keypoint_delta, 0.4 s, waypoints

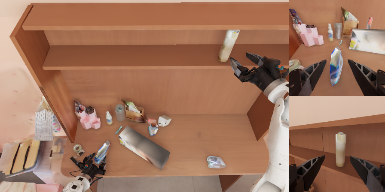R 359 529 603, -42 2 91, 91 0 42, 69. L -242 1135 478, 29 38 88, 95 0 -31, 61. Camera 1178, 0 78 63, 100 -1 0

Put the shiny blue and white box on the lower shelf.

R500500500496500498504500502 L506526518498499501506499499
